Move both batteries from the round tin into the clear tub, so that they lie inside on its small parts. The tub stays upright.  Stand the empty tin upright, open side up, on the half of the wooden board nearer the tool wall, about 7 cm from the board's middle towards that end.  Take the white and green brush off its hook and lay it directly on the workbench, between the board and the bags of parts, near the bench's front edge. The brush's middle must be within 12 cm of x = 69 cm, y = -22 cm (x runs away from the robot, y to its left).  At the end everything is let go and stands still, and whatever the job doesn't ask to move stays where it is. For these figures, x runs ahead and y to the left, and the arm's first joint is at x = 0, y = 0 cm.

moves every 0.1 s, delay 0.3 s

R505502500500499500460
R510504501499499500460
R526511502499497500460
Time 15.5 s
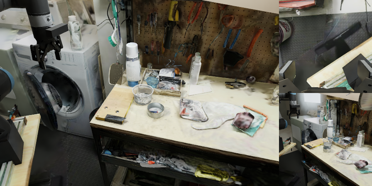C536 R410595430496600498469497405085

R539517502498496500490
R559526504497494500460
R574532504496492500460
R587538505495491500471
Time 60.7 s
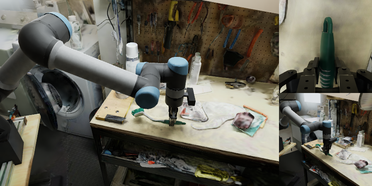C536 R538659412501600500492500400019

R498509498
R498508499
R498507499
R498505499
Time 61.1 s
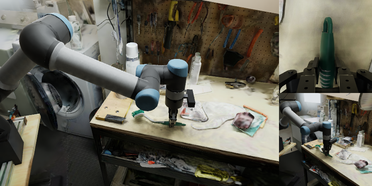C536 R538661412501600500492500400019

R499503499
hold
hold
hold
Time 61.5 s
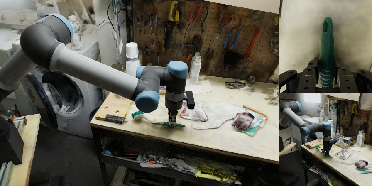C536 R538662412500600500492500400019

hold
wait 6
R500498501500500500539
R500498501500500500539
R500498501500500500539
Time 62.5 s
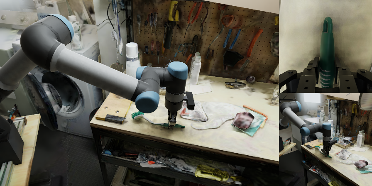C536 R538663412500600500493500400019

R501498500500500500539
R501499500500500500533
R501499500500500500518
R500499500500500500505
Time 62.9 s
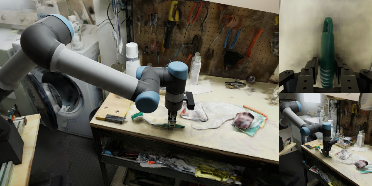C536 R538663412500600500492500400032

hold
R500496500
R500492500
R500479500
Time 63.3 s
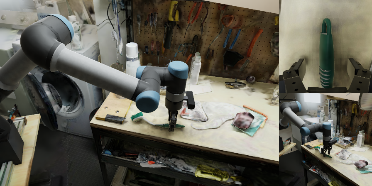C536 R538662412500600500492500400058

R500466500
R500450500
R500436500
R500433500
R500434501
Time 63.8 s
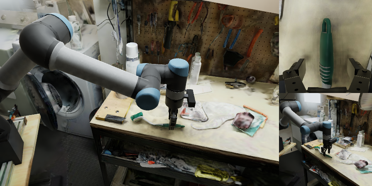C536 R538658412499600500492500400058

R500446501
R500458501
R500472500
R500483500
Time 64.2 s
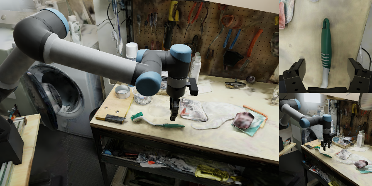C536 R538644412499600500492500400058

R500491500
R500495500
R500497500
hold
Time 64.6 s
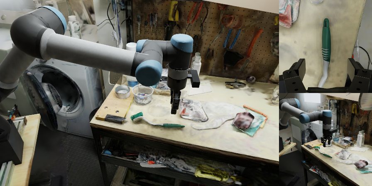C536 R538636412499600500492500400058

hold
hold
hold
hold
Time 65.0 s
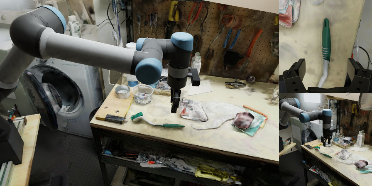C536 R538635412500600500492500400058

hold
hold
hold
hold
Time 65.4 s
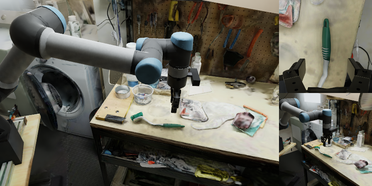C536 R538635412500600500492500400058

hold
hold
hold
hold
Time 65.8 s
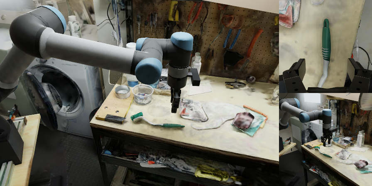C536 R538635412500600500492500400058

hold
hold
hold
hold
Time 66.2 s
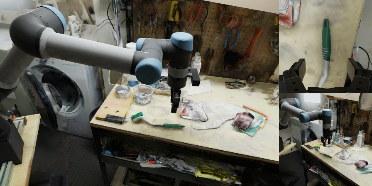C536 R538635412500600500492500400058

done
